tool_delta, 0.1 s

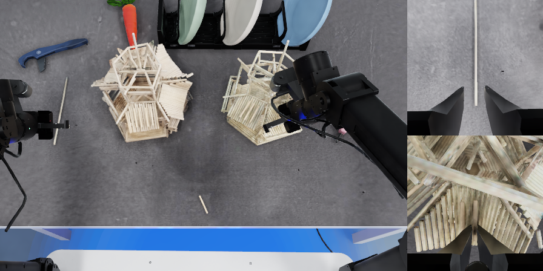R 201 730 353, -12 95 29, 92 0 40, 5. L -354 763 352, 1 87 49, 100 0 -1, 21. Camera 848, 2 92 39, 100 -2 0

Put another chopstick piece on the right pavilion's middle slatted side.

R494498491500500499513 L500500500500500500501
